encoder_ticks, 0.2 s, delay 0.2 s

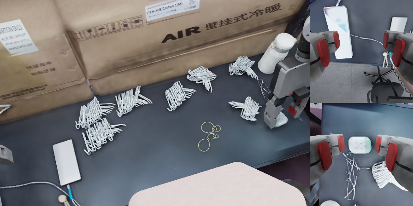R joints -53 69 -119 102 55 -138 42, 266 -464 40, -32 -3 -95, -8 100 0, 78. L joints -147 -72 116 -114 -72 147 -72, 339 428 172, -1 0 -100, 4 -100 0, 105. Camera 82 36 897, 38 -11 -92, -29 -96 0
1443,2838,697,3214,2670,478,2521,78,372,1226,3365,749,1234,3724,1226,105

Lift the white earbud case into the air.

1439,2834,690,3214,2667,488,2519,80,372,1226,3365,749,1234,3724,1226,106
